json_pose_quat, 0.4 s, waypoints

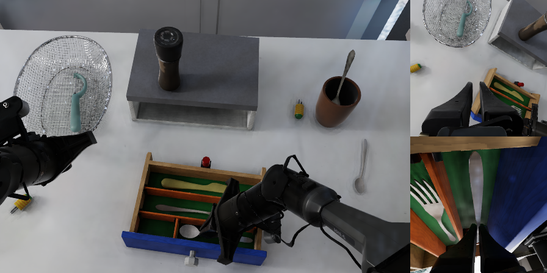R 243 -14 52, -11 53 -84, -98 10 20, 4. L 304 226 246, 54 -10 -84, 33 -89 32, 11. Camera 5 7 861, 49 -1 -87, 2 -100 3
{"right": {"position": [0.243, -0.014, 0.052], "rotation": [0.135, -0.622, 0.730, 0.249], "gripper": 0.004}, "left": {"position": [0.304, 0.226, 0.246], "rotation": [0.112, 0.935, 0.207, 0.264], "gripper": 0.011}}

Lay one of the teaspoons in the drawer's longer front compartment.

{"right": {"position": [0.243, -0.014, 0.048], "rotation": [0.133, -0.616, 0.736, 0.247], "gripper": 0.019}, "left": {"rotation": [0.113, 0.936, 0.206, 0.264]}}
